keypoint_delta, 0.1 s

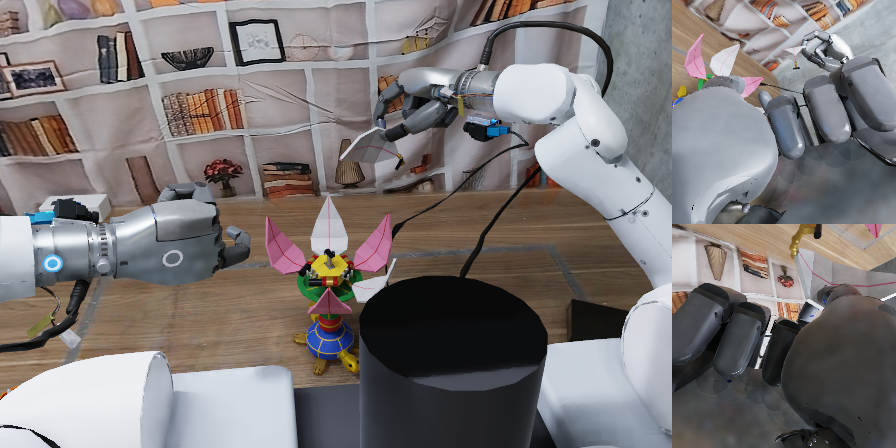R 66 392 772, -58 81 5, 11 14 -98, 2, tips -26 -166 220, -24 -173 221, -7 -148 128, 12 -151 122, 32 -151 116. L -146 409 540, 12 29 95, 99 -15 -8, 21, tips -39 153 229, -39 181 229, -12 147 136, 10 150 133, 29 151 125. Camera 813, 0 59 81, 100 0 0

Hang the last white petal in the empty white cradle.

R470493498504504478506502487t500501501i500500500 L498496508495498503485490502t500500500i500500500r500500500
